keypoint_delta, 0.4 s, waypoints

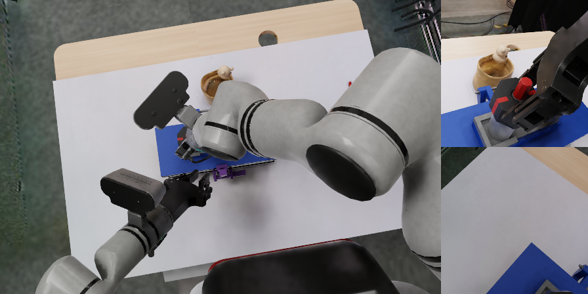R -56 789 159, -21 97 15, 62 1 79, 48. L -42 808 85, 46 70 55, 89 -32 -33, 20. Camera 984, 0 98 18, 100 0 0

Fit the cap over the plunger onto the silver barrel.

R499500499526501533478500471 L500500500496502502504499499
